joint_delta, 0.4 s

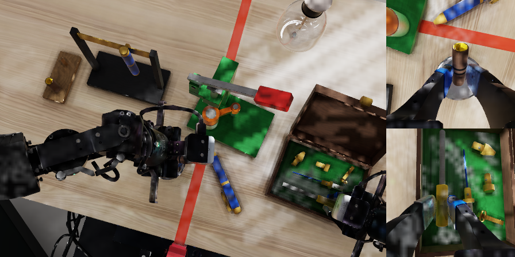R joints 29 51 -70 40 -14 31 49, 237 -253 34, 20 61 -77, 98 -12 16, 13. L joints -34 -35 69 91 -37 -23 54, 235 34 74, 8 -36 -93, -98 -20 0, 15. Camera 135 -21 818, 21 6 -98, 27 -96 0

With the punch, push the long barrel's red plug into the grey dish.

R503474494459491487510487 L500500500500500500500485
